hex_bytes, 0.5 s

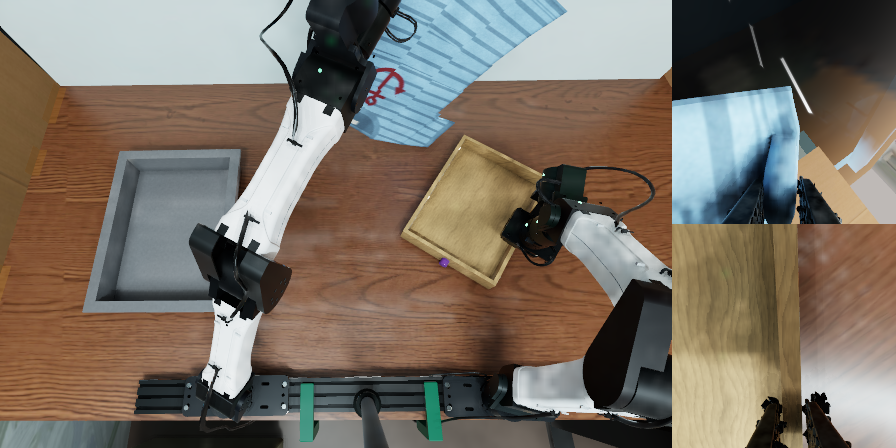R 367 753 240, 12 98 19, 83 0 -55, 8. L 105 247 487, 52 -44 73, 12 -81 -57, 12. Camera 799, -3 94 35, 100 3 0

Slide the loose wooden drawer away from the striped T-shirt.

9C79D075D7FB7F07F3FFF800800800800800800FFF
